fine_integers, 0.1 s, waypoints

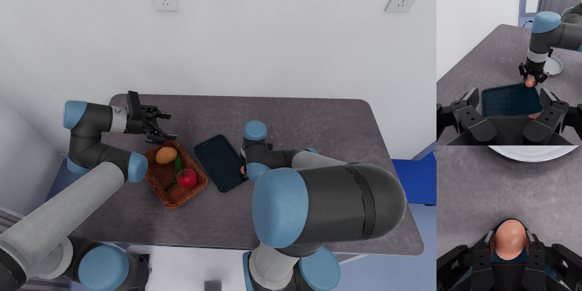R 392 -143 42, 1 0 -100, -99 17 -1, 40. L 408 131 328, 27 -79 -55, -94 -33 0, 85. Camera -86 -33 967, 55 1 -84, 0 -100 -2
39154,-14259,4164,-20192,23968,-126,4038,40763,13053,32812,19283,-13733,10378,8470

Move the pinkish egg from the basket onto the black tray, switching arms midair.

39157,-14258,3602,-20151,24058,-61,44,40737,13096,32855,19292,-13751,10283,8480
